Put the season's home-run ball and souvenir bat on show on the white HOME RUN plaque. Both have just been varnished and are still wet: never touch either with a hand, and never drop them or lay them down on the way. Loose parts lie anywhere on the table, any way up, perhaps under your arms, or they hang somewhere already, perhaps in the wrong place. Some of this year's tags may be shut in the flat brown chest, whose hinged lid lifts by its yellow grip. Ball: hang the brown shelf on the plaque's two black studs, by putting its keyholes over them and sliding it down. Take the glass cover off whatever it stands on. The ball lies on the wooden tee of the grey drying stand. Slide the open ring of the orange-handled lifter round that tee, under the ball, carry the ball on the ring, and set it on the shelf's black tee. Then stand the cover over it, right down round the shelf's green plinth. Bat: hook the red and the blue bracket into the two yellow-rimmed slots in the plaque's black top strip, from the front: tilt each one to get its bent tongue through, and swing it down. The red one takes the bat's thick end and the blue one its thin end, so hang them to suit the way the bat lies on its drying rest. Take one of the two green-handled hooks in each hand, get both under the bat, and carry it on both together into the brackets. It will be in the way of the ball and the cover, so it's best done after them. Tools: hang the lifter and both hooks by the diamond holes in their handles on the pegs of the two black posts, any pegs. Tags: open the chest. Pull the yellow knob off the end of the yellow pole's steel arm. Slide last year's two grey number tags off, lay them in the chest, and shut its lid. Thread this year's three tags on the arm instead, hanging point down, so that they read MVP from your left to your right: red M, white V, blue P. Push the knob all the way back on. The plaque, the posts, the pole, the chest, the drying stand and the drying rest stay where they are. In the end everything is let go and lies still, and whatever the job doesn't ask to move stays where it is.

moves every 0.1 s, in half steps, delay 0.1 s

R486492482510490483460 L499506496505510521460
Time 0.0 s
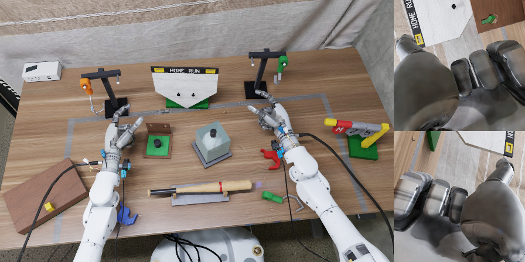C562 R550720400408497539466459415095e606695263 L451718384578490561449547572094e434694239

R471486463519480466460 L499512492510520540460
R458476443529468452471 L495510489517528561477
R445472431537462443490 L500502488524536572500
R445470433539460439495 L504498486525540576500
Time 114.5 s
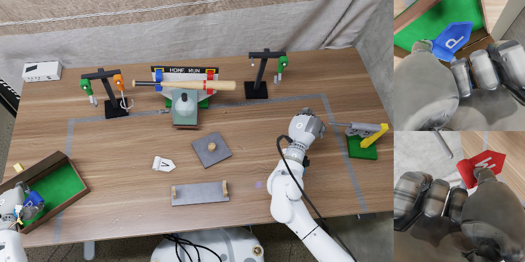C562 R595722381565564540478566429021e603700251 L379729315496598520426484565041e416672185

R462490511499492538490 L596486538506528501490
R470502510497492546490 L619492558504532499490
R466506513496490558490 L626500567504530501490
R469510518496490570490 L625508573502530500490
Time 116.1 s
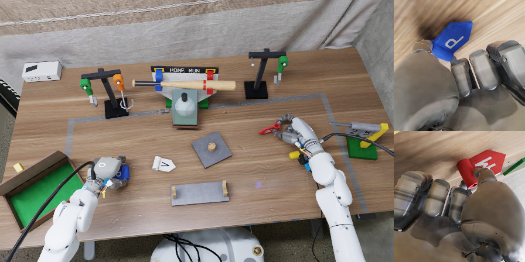C562 R576747390441573534448498414021e600702249 L438751345507598516481485597041e412678216

R494502501
R496502501
R496502501e508498501
hold
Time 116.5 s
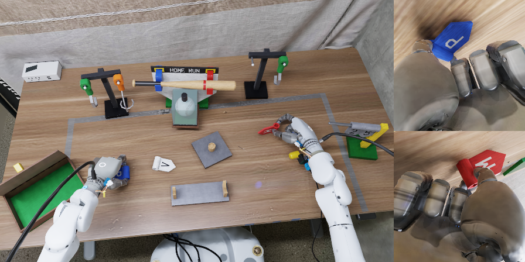C562 R575747391440573534448498414021e600701249 L437751345507598516481485597041e411678216

hold
hold
hold
R500500498502500500523 L500500500500502500525
R500500498502500500523 L500500500500502500525
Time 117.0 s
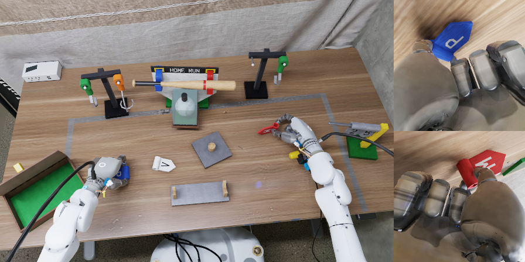C562 R575747391441573535448499414021e601701249 L437751345507598516481485597041e411678216

R500500498500500500519 L500500500500500500520
L500502498500500500505
hold
hold
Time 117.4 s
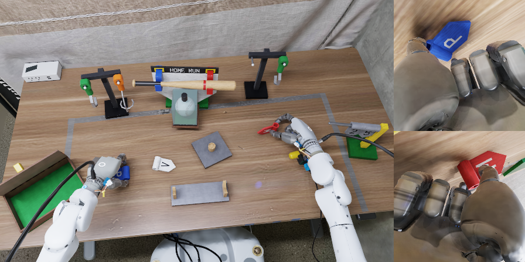C562 R575747390441573534448498414036e601701249 L437751345507598517481485597060e411677216

hold
R498498502 L500500500
R498496502
R505460497504498501500 L500472500
R509426491 L498444498
R514400474508506485505 L496426499
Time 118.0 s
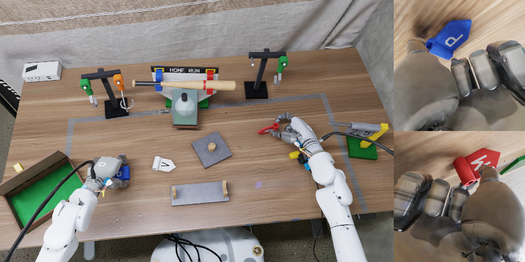C562 R575741389440572534450499414036e602701245 L438747344507598516482486597060e410676215

R511388455515512468505 L495428495
R515398441521514451500 L497458495
R523416437523516441500 L498484498
R534446446518512448500
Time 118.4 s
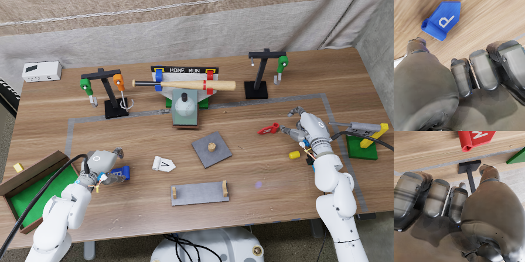C562 R582721381472582550445529422040e606701234 L437738344507598517482485597060e407672214

R532466458514506458500e540482461
R572474462516504446500
R597472459520502430500
R625478461519500428500
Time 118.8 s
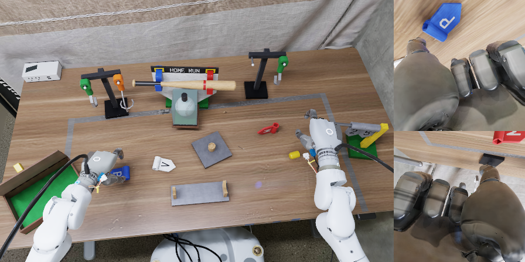C562 R595713373507578562460559430040e616695225 L437738344507598517482485597060e407672214

R638484465516498432500
R649490475510498443500
R646496481502498456500
R616500497490506472500
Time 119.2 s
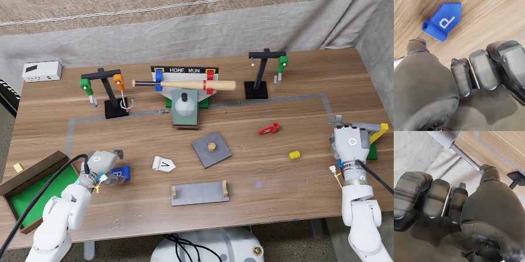C562 R620710368533565569489575435040e628685219 L437738344507598517482485597060e407672214

R586502508481516481500
R537496509487510490500
R511488508
R503492505
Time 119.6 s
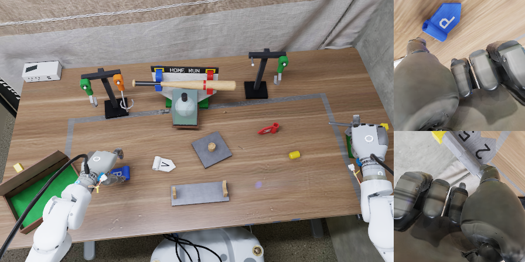C562 R630711369542567560491570429040e633680220 L437738344507598517482485597060e407672214

R504496503
R504496503
R504496503
R504496501
R502498500
